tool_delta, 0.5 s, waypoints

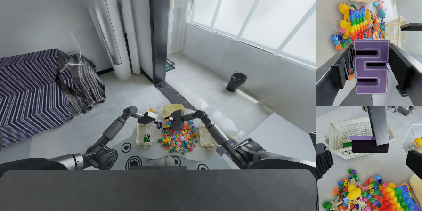R 57 805 468, -75 64 13, 17 0 98, 96. L -2 832 497, 78 63 8, 63 -77 -11, 39. Base. Camera 1029, 0 77 64, 100 0 0

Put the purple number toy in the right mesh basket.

R498502549 L500500500500500500486 B500500500
